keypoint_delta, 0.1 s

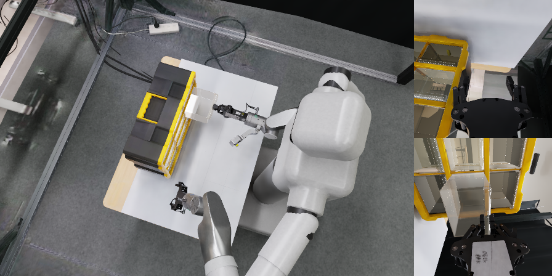R 33 1246 500, -95 -9 31, 8 -100 -2, 9. L -126 1266 139, -44 86 25, -26 14 -96, 69. Camera 1438, 0 96 28, 100 0 0

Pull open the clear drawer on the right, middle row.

R503499499497523500500478498 L500500500498500496501499504
